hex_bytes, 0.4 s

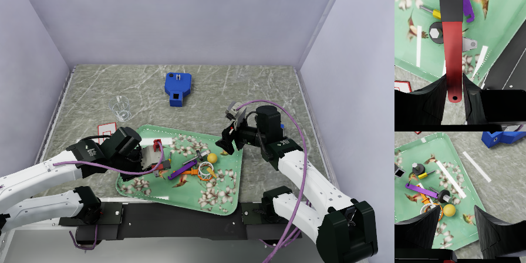R 99 724 429, -76 43 48, 55 5 83, 62. L -186 779 321, 45 86 23, 27 12 -96, 24. Camera 878, 1 85 53, 100 -1 0

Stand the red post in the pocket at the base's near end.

86B805873847617DB94D0A5D69868DC229F3C26E50
